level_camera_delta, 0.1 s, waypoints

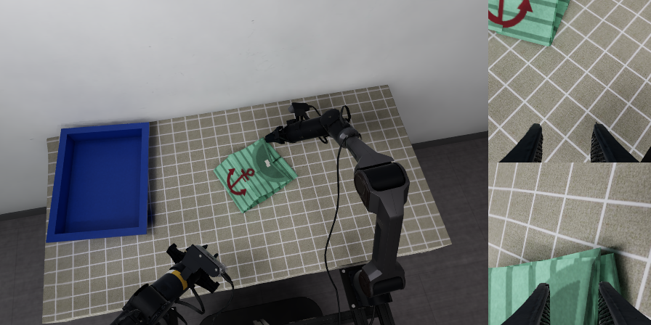R 92 974 486, -72 69 13, 68 63 37, 27. L -88 865 109, 42 73 53, 77 1 -63, 27. Camera 1036, 0 93 38, 100 0 0

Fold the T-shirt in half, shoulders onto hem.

R510485495501500500501 L500500500500500500501
